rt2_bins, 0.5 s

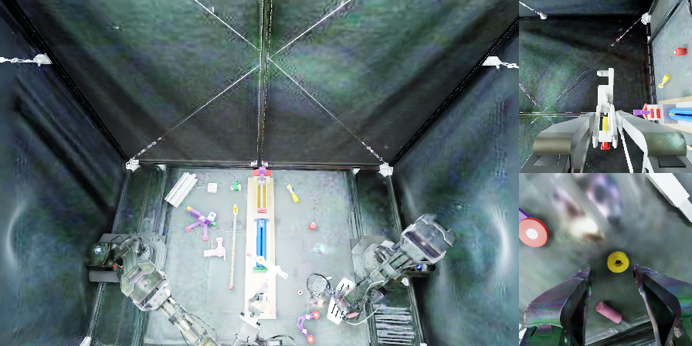R -149 -293 32, -1 1 -100, 87 -49 -2, 40. L -123 -18 289, 87 -49 -1, 0 1 -100, 21. Camera -208 17 1216, 45 -1 -89, 2 -100 2

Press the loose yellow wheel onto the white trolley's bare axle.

0 128 128 121 128 128 128 84 128 128 128 128 128 128 255
